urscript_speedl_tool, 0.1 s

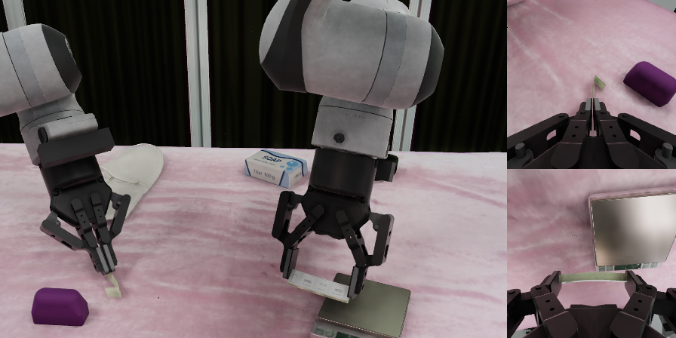R 81 425 540, -20 89 -41, 89 -1 -45, 73. L -202 455 619, 38 77 -52, -81 0 -59, 2. Camera 485, 0 46 89, 100 0 0

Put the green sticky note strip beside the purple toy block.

speedl(in_tool([0.046, 0.071, -0.030, 0.04, -0.69, -0.08]), a=5) # right
rq_move(157) # right
speedl(in_tool([0.000, 0.000, 0.000, 0.00, 0.00, 0.00]), a=5) # left
rq_move(255) # left
